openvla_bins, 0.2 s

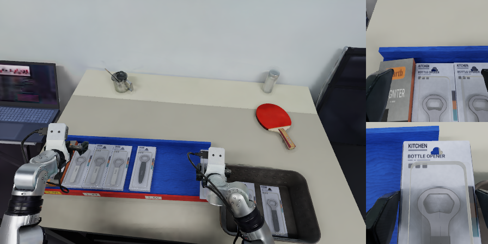R 91 145 716, 3 -17 99, 100 7 -1, 68. L -357 68 709, -3 -27 96, 99 9 5, 79. Camera 774, 3 -63 -78

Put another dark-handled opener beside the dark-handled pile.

84 121 136 123 126 125 199 128 128 128 128 128 128 255
